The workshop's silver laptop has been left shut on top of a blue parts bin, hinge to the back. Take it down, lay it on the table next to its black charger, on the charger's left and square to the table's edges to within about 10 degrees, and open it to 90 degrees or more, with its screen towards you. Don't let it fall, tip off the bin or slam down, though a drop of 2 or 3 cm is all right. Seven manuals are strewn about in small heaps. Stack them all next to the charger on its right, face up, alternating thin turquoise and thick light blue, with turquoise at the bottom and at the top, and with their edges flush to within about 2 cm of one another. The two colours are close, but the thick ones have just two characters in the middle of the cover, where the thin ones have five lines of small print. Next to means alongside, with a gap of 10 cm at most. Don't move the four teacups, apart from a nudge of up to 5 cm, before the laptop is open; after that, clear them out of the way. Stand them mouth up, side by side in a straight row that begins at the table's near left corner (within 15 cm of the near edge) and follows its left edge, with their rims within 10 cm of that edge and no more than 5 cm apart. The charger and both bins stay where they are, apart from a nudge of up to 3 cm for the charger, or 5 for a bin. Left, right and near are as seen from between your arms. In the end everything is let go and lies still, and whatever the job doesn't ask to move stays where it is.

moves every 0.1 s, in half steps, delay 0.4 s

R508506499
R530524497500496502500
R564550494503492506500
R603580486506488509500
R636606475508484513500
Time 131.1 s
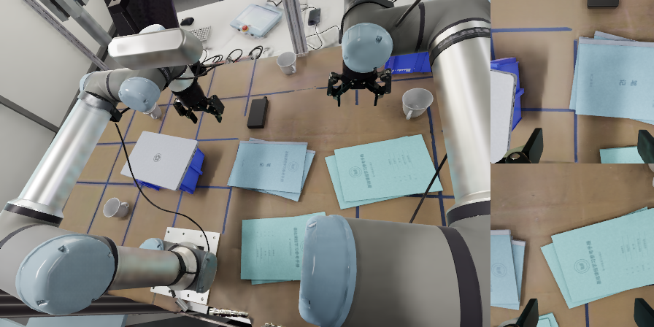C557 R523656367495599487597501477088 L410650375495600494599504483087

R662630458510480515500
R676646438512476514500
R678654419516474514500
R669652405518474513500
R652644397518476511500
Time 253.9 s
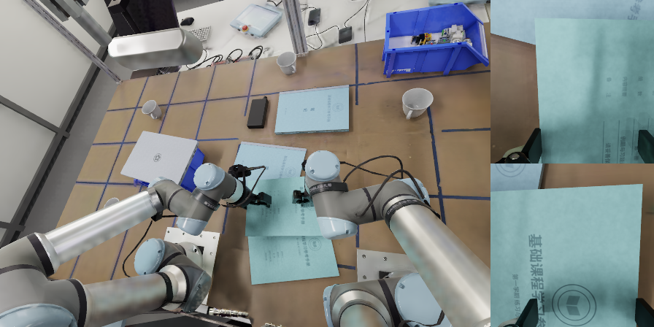C557 R483712317485599500599515494088 L433712320515599499599485494088

R509498547 L518498548
R508498541 L517498544
R508498541 L517498544500502498500
R509500543 L517500544
R509500545 L517500546
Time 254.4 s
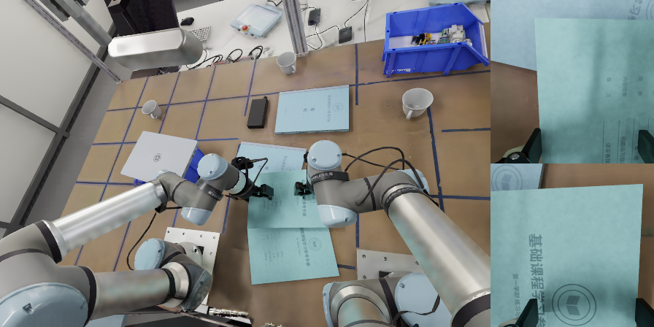C557 R485712323485599500599515494088 L435712327515599499599485494088

R509500545 L518500548
R509498547502502502500 L518498548500502498500
R509498547 L518498548
R509498547 L518498548
R508498541 L517498542
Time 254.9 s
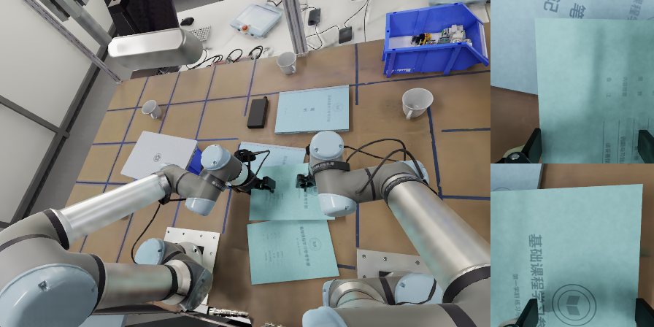C557 R487712329485599500599515493088 L437713333515599499599485493088

R508498541 L517500542500502500500
R509500543 L517500544
R509500545 L519500546
R509500545500502502500 L518500548
R509498547 L518498548500502498500
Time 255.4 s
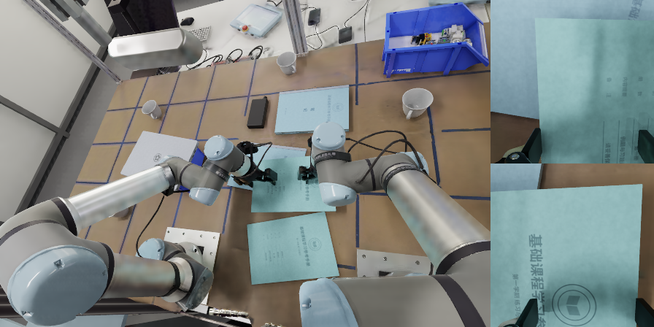C557 R489712336485599501599515492088 L439713340515599499599485493088

R509498547 L518498548
R509498547 L518498548
R508498541 L517500542
R508500541 L517500542500502498500
R508500541 L517500542
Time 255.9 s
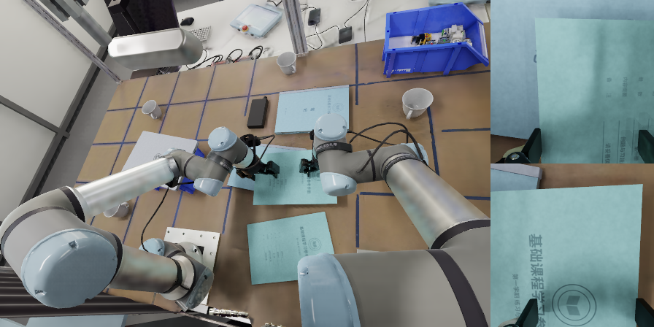C557 R491712343485599501599515491088 L441713347515599499599485492088

R509500543 L517500544
R509500543 L519500546
R509500545500502502500 L519500546500502500500
R509500545 L519500546
R509498545 L518498548
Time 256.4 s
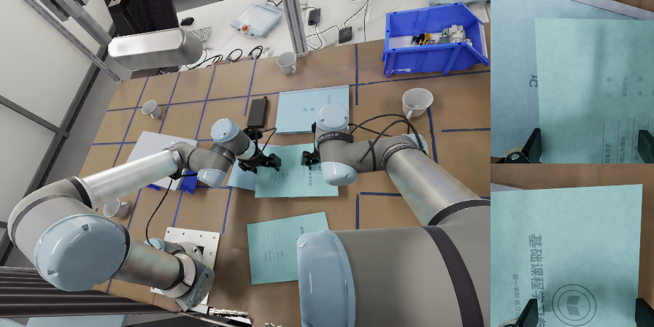C557 R493712349485599501598515491088 L443713354515599499598485491088

R507498541 L517498542
R507498541 L517498542500502498500
R507498541 L517500542
R507500543 L517500544
R509500543 L517500546
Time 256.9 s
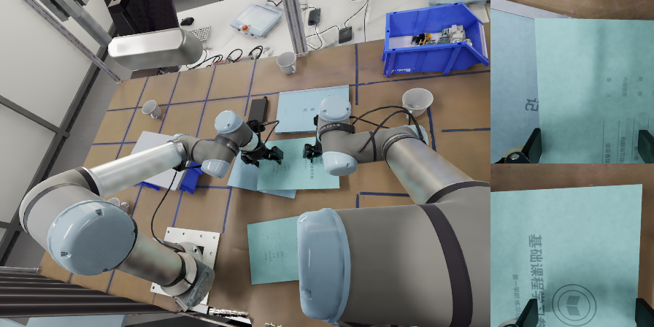C557 R496712356485599502598515490088 L445713361515599499598485491088

R509500545500502502500 L519500546500502498500
R509500545 L519500546
R509500545 L519500546
R507500541 L517500542
R507498541 L517500542500502498500
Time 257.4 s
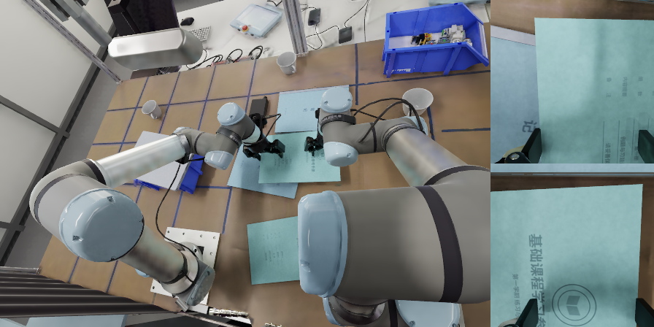C557 R497713362485599502598515490088 L447713367515599499598485490088

R507498541 L517498542
R508498541 L519498544
R509500543 L519498546
R509500545500502502500 L519500546500504498500
R509500545 L519500546
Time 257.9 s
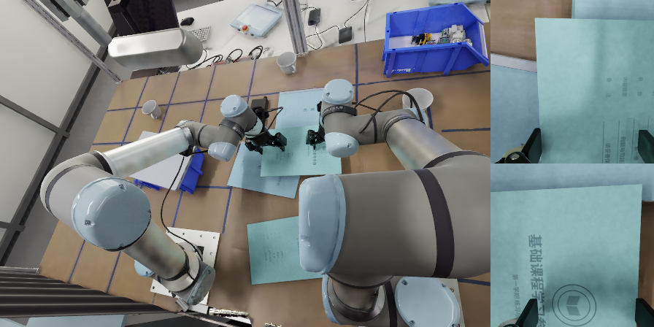C557 R500713368485599502598515489088 L449713374515599499598485489088

R509500545 L519500546
R507500541 L517500542
R507500541 L517500542
R507500541 L517500542
R507498543 L519500544
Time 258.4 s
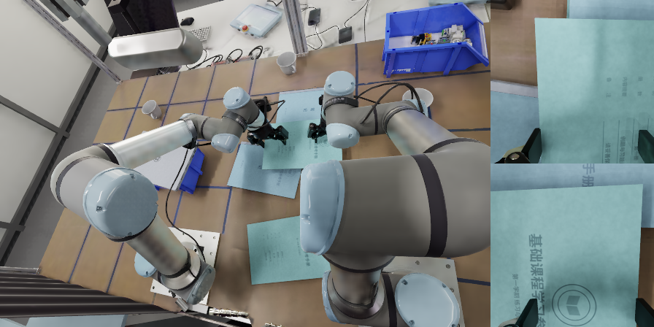C557 R502713375485599502598515488088 L451713381515599498598485488088

R507498543 L519500544
R509498545498502502500 L519500546
R509500545 L519500546500502498500
R507500545 L519500546
R507500541 L518500540
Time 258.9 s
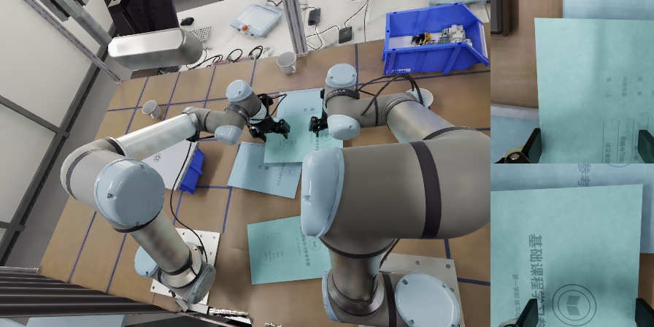C557 R504713381485599502598515487088 L453713388515599498598485488088

R507500541 L518500540
R507500541 L519500542500502500500
R507500543 L519500544
R507500543 L519500544
R507500543500502502500 L519500546500504498500
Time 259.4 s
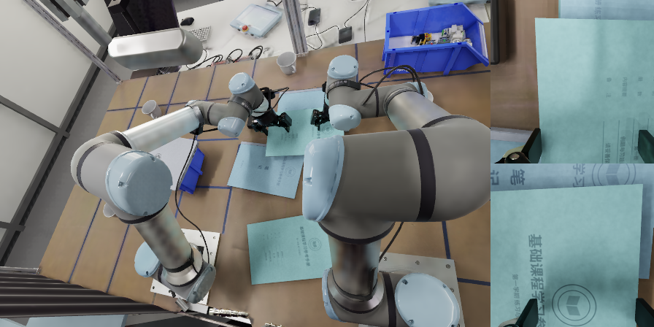C557 R506713388485599502598515486088 L455714395515599498598485487088

R507500545 L519500546
R507498545 L519500546
R507498541 L518500540
R507498541 L518500540
R507500541 L518500540
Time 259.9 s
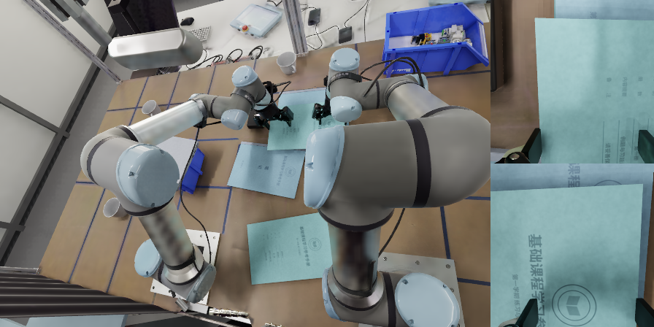C557 R508713394485599502598515486088 L457714401515599498598485486088

R507500543 L519500542
R507500543 L519500544
R507500545 L519500546
R507500545500502502500 L519500546498502500500
R507500543 L519500546
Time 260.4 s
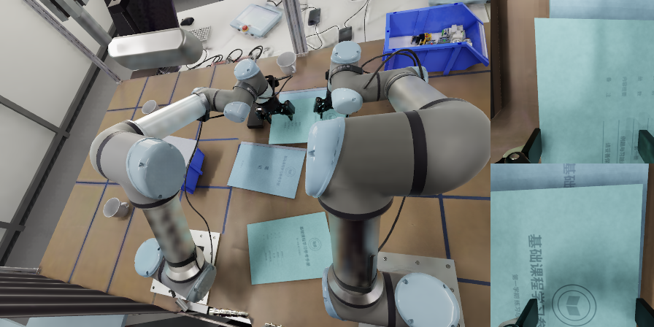C557 R510713400485599502598515485088 L459714408515599498598485485088

R504500540 L518500540
R504500538 L516502536
R503502534 L515502534
R503502532 L515504532500502498500
R503502530 L515504528
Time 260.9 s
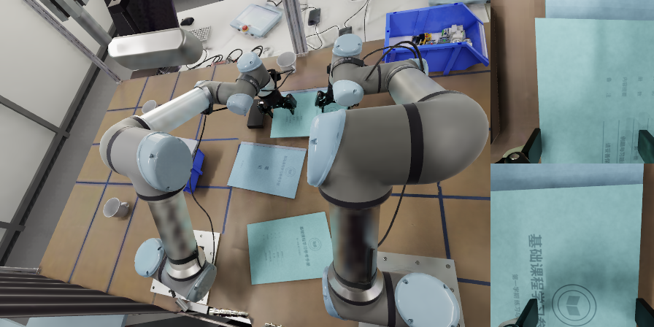C557 R512713407485599502598515484088 L462714415515599498598485485088

R500502528 L514504526
R500502526 L514504524
R499502522 L513504520
R499502520 L511502519
R499502516 L510502515
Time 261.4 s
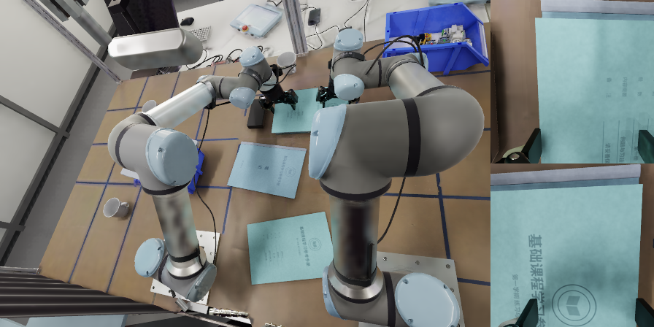C557 R513714412485599502598515484088 L463714421515599498598485485088

R496504513 L510504511
R496508511 L509506509
R495510507 L507510505
R495510507 L507510505
R495510505 L507510503
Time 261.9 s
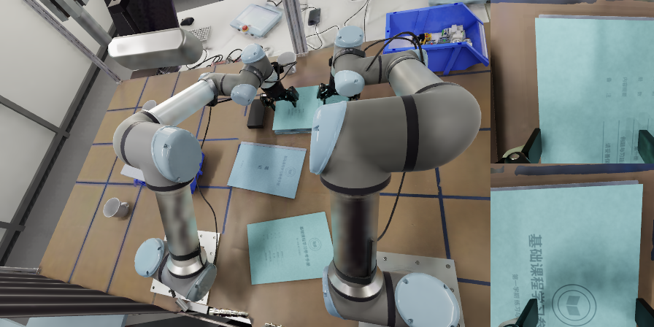C557 R514714415485599502598515484088 L464715424515599498598485484088

R495508505 L507508503
R495508505 L506508501
R494508503 L506508501
R494508503 L506508501
R494506501 L506508499
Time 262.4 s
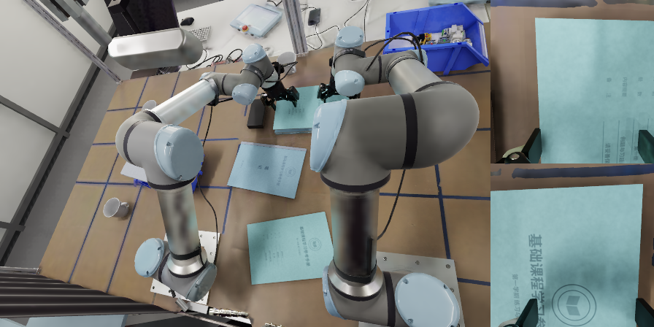C557 R515716416485599502598515484088 L464716425515599497598485484088

R494508501 L506508499
R492508501 L506508499
R492508499 L506508497
R492508499 L506508497
R492508499 L506508497
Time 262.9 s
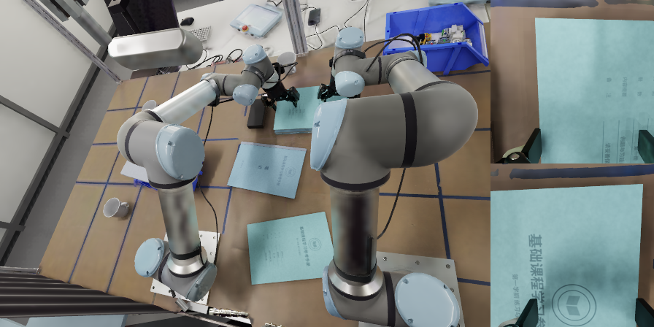C557 R515717417485599502598515484088 L465718425515599498598485484088

R492508499 L506510497
R492508499 L506510497
R492506499 L506508497
R491506497 L505506495
R491504497 L505504495
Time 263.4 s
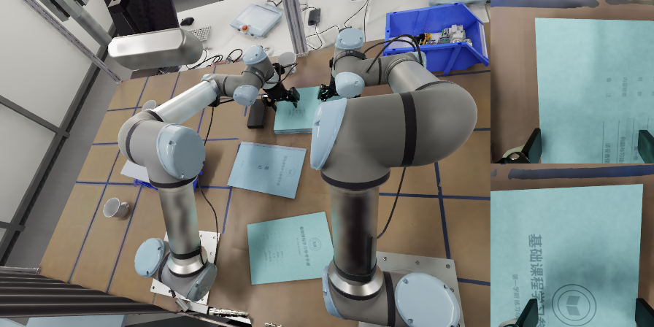C557 R515718417485599502598515484088 L465719426515599498598485484088

R491502497 L505502495
R491502497 L505502495
R492502499 L506500497
R492500499 L506500497
R492500499 L506500497
R496500499 L504500497
R498500498 L500500498
R504500497 L496500499
R510500496 L490500500
R514500496 L484500501
R517496495 L480496501
R517474495 L480472503
R514450496 L484452502
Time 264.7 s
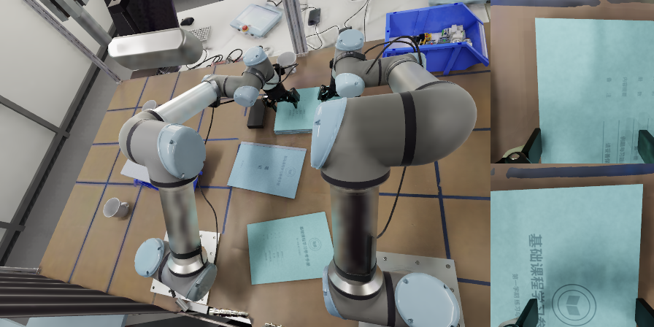C557 R515719417485599502597515484088 L465720426515599498598485484088

R510432496 L490432500
R506418499 L494420501
R504432501 L496434501
R502452500 L496452501
R502470500 L498470500
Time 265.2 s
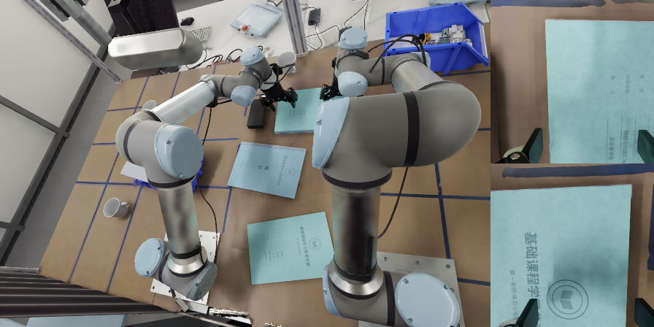C557 R517717416484599502597516484088 L463718426515599497597484484087

R500482500 L498484502
R500490502 L498490502
R500492502 L498494502
R500494502
hold
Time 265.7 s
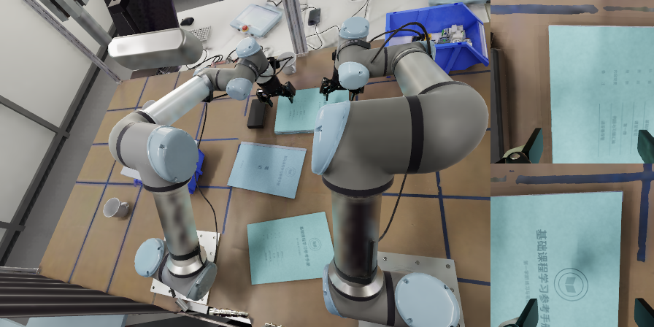C557 R517709416484599502597516484088 L462709426515599497597484484087

hold
hold
hold
L491500495500502500500
L467494481
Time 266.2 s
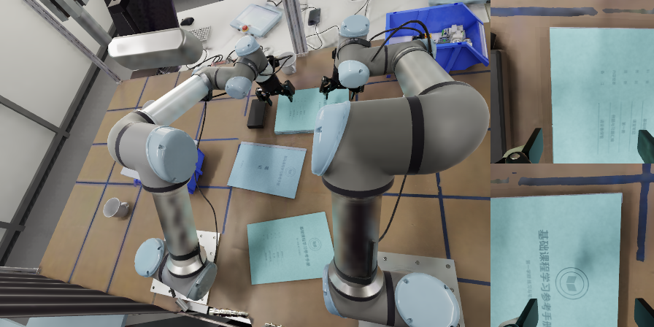C557 R517708416484599502597516484088 L462708426515599497597484484087

L432484456500506500500
L391476426500508500500
L356470393500512500500
L326470359500514500500
L311476327500514500500
L352486357500512500500
L353496339500512500500
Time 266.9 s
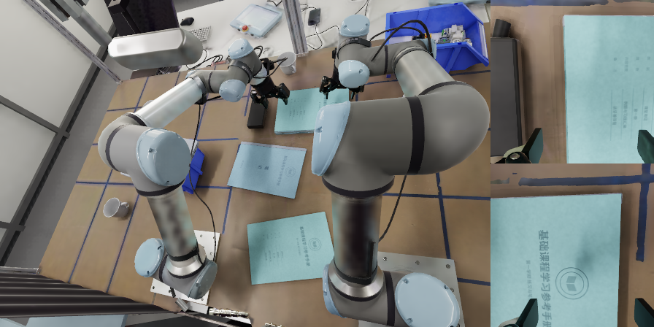C557 R517708416484599502597516484088 L455706422515599497597484482087

L362508327500512500500
L363516311500512500500
L373524309500512500500
L394528326500510500500
L422526364500508500500
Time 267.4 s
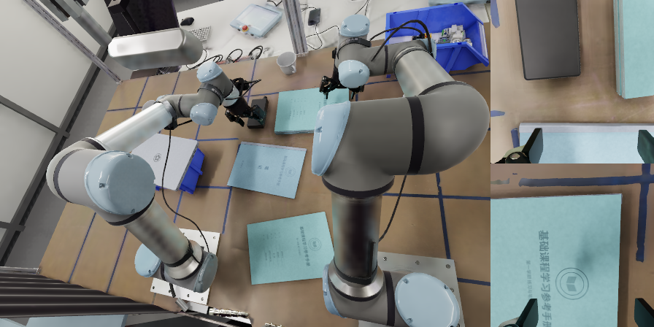C557 R517707416484599502597516484088 L430703400515599496596484476087

L449520409
L471514446
L485508470
L494506485
L497504492
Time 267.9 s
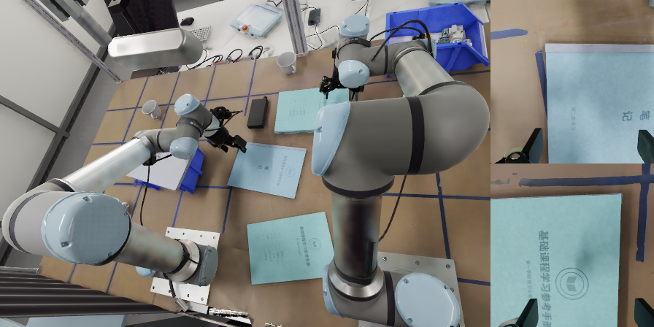C557 R517708416484599502597516484088 L412705374515599496594484470087

L497502496
hold
hold
R480498487500502500500
R427492449500506500500
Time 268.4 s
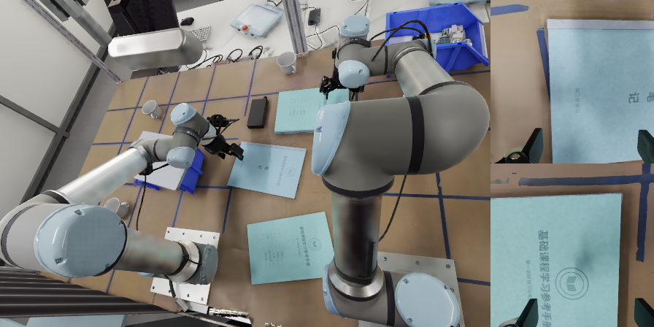C557 R517708416484599502597516484088 L410707369515599496594484469087

R355486391500510498500
R286478321502514498500
R315482341502512498500
R291484288502514500500
R349488337502512500500
R334492291502514500500
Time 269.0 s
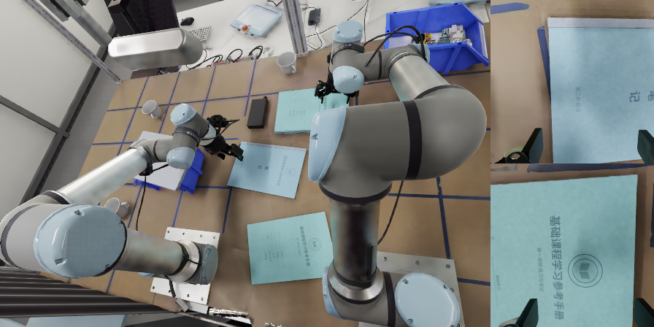C557 R509708411485599502597516482088 L410707369515599496594484469087

R380494339502510500500
R372498302502512500500
R385502293500512502500
R404504313500510502500
R434504361500508502500
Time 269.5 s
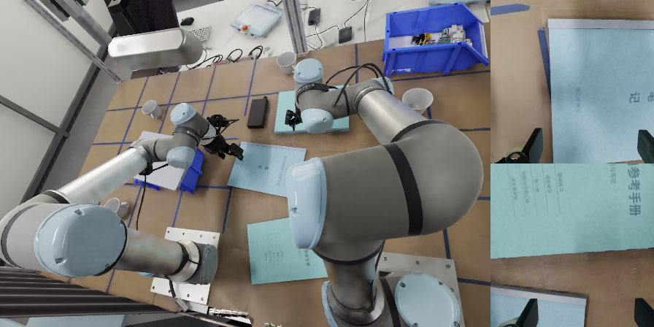C557 R481706383485599503596515475088 L410707369515599495594484469087

R460502413
R479500455
R491498479
R494498491
R497496496
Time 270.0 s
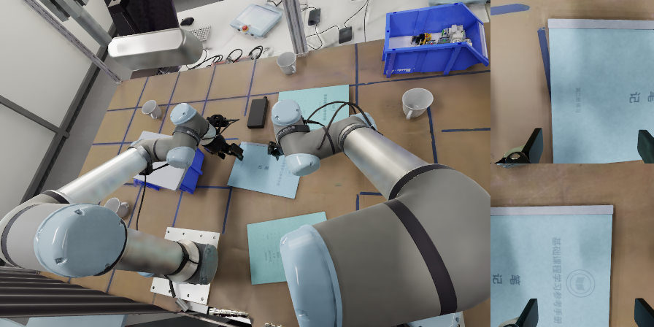C557 R465706356485599504594515470088 L410707369515599495594484469087

hold
hold
hold
hold
hold
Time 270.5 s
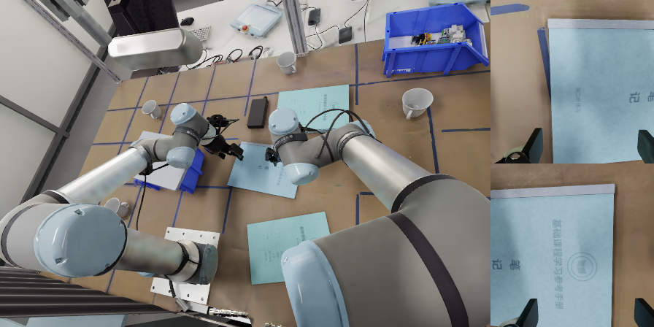C557 R463706351485599504594515469088 L410707369515599495594484469087

hold
R501512504 L501512504
R501524508 L501524506
R502536512 L502534510
R502540512 L502538510
R504544510 L502542510
R504546510 L502544512
R504548510 L502548512
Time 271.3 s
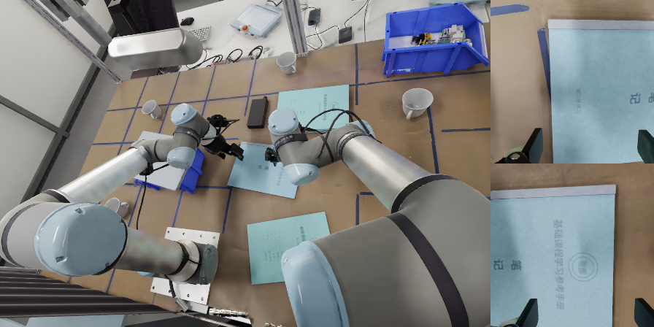C557 R463707352485599505594516469088 L410708370515599496594484469087

R502548510 L502548512
R502548510 L502546510
R501544508 L502542510
R501536506 L501534506
R501532504 L501530504
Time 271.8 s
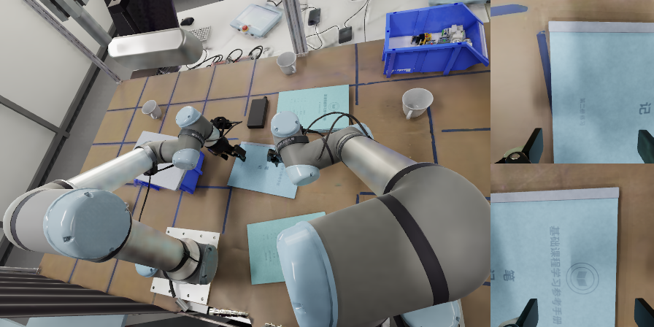C557 R463713354485599505594516469088 L410714371515599496594484469087

R502530502 L500528502
R502530502 L500528502
R502524500 L500522500
R502524500 L500522500
R500522498 L500520500
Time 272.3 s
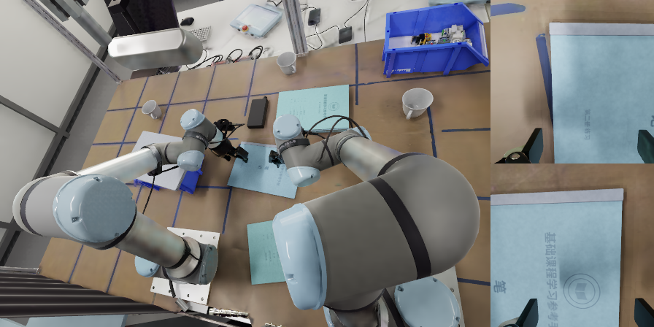C557 R464719355485599505594516469088 L410719373515599496594484469087

R500518498 L500518500
R500518498 L500516500
R500518498 L500516500
R500518498 L500514498
R498516498 L502514498
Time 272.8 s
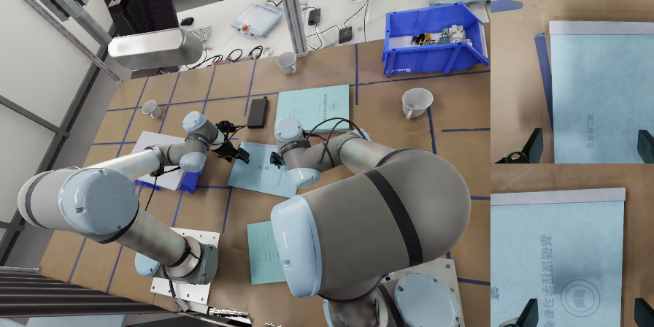C557 R464722355485599505594516469088 L410723373515599496594484469087

R498514498 L502514498
R496514499 L504512497
R496514499 L504512497
R496514499 L504512497
R496510499 L504510497
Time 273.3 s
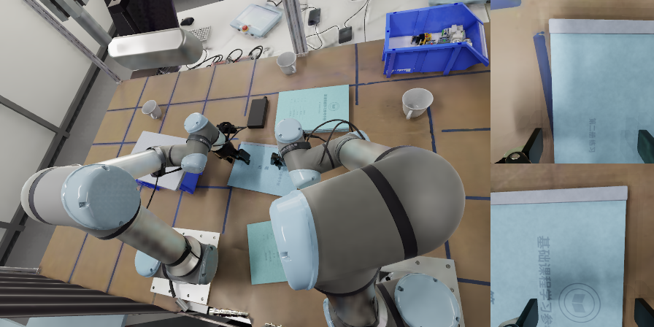C557 R464724356485599505594516469088 L410725373515599496594484469087

R496510499 L504508499
R496508499 L504508499
R496506499 L504506499
R494506501 L504504497
R494504501 L506504497
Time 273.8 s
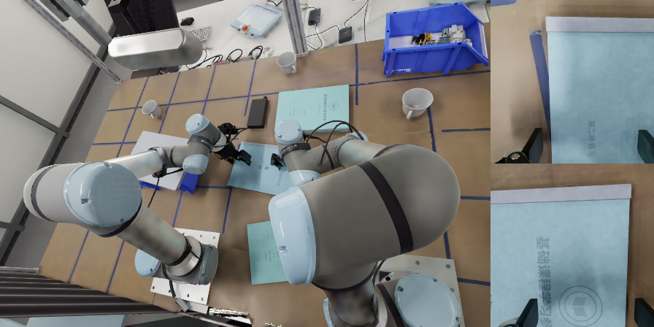C557 R463725356485599505594516469088 L411726373515599496594484469087

R494502501 L506502497
R494502503 L506502497
R492502503 L506502497
R494502503 L506502497
R494502503 L506502497
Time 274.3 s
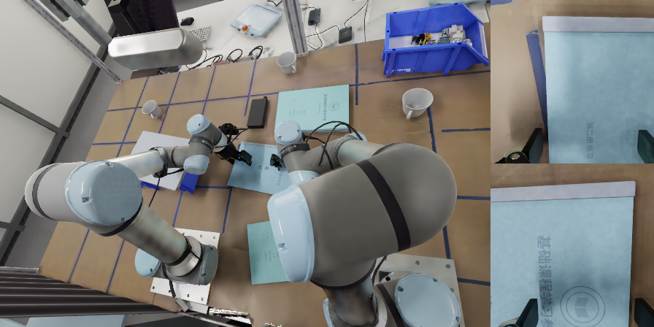C557 R462726355485599505594516469088 L411727373515599496594484469087

R494500501 L508502497
R494500501 L506502497
R496500501 L506502499
R496500501 L506502499
L504502499
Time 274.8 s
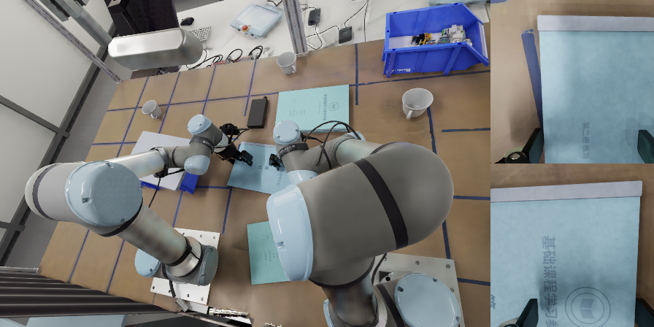C557 R461726356485599505594516469088 L412727372515599496594484469087

hold
hold
hold
hold
hold
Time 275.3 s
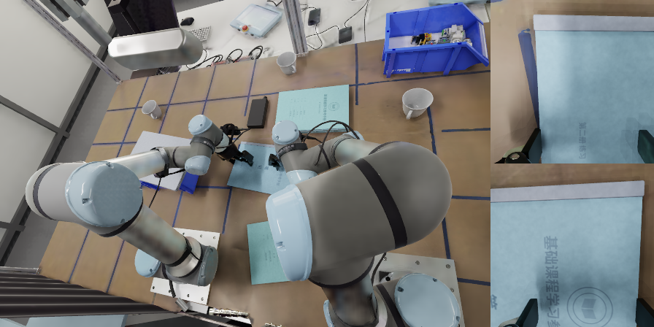C557 R461726356485599504594515469088 L413727372515599496594485469088

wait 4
R496498501 L504498499
R496494501 L504496499
R496484501 L504486499
R496474501 L504476499
R496454503 L504456499
R496438503 L504442499
R496426503 L504430499
R496418503 L504422499
R496426503 L504428499
R496434503 L504438499
R496454503 L504456499
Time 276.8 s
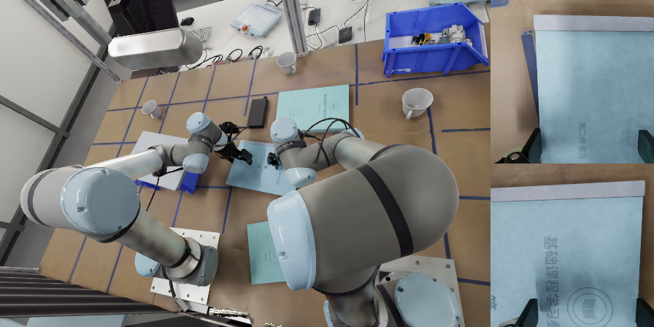C557 R461722356486599504594515469088 L413723372515599496594485469088

R496468503 L506472499
R496480503 L506484499
R496488503 L506492499
R496492503 L504494499
R496494503 L504496499
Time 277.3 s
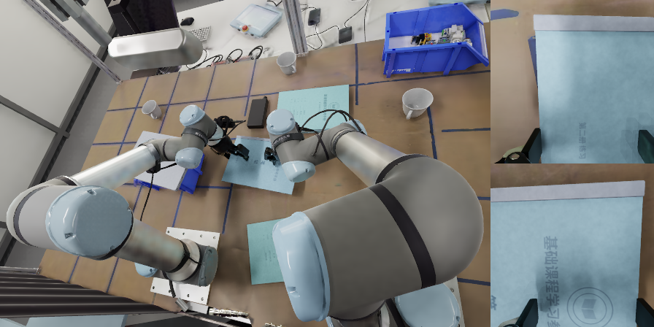C557 R461713356486599504594515469088 L413713372515599496594485469088

R496494503 L504498499
R496494503 L504498499
R496494503 L504498499
R504494512 L511498508
R511494520 L521498515
R518494525 L525498520
R523496531502498502500 L530500524
R526498534 L532502525498498500500
R526498536500496502500 L533502527
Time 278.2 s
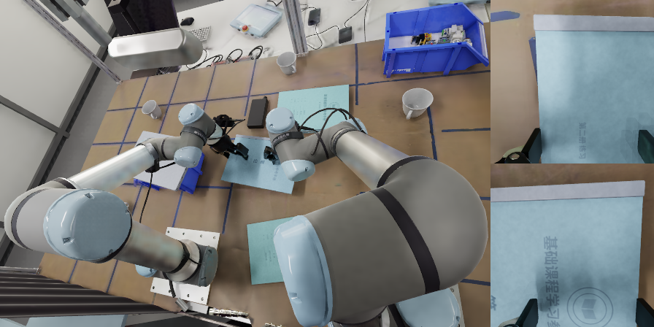C557 R461712356486599504594515469088 L413712372515599496594485469088

R528498538 L535502529
R528498538 L535502531498496498500
R528498538500496502500 L535500531
R528498538 L535500531
R530498538 L537500531
